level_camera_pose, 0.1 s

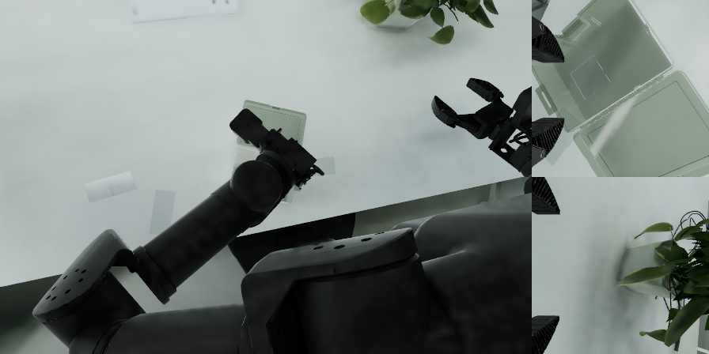R 606 769 245, -36 59 72, 89 1 45, 105. L 182 778 19, 21 97 -10, 68 -7 73, 62. Camera 857, 17 98 2, 99 -17 0
R652692311464559572589501545105 L546694255521597490568493573062

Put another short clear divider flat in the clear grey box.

L548694256518598488585491552064
